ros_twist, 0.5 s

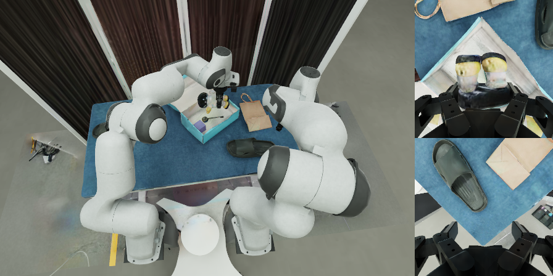R 393 -426 240, 0 0 -100, 80 -60 0, 85. L 593 -147 172, 0 0 -100, -99 13 0, 68. Camera -137 -40 1133, 47 -3 -88, -7 -100 -1

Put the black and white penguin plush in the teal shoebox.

right_twist: {linear: {x: 0.000, y: 0.000, z: 0.000}, angular: {x: 0.00, y: 0.00, z: 0.00}}
right_gripper: {position: 0.085}
left_twist: {linear: {x: 0.008, y: -0.012, z: -0.144}, angular: {x: 0.01, y: 0.01, z: -0.03}}
left_gripper: {position: 0.028}
